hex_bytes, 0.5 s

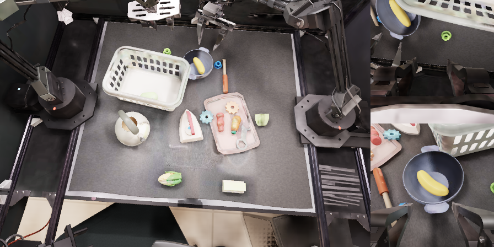R 96 697 571, -30 74 -61, -88 4 48, 57. L -61 563 533, 21 93 30, -98 19 9, 43. Camera 772, 2 94 34, 100 -2 0

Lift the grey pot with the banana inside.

79483A7C686B77F79500080080483E7B68127D040C
